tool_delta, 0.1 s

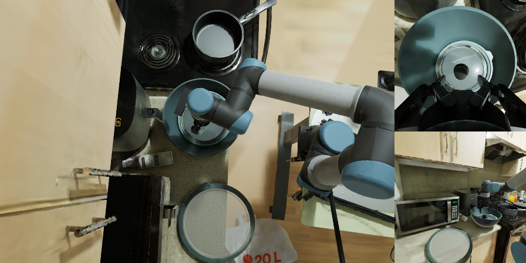R 17 1197 250, 5 100 5, 40 -7 91, 84. Camera 1325, 0 99 16, 100 0 0

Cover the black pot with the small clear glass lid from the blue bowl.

R499497515495502499484
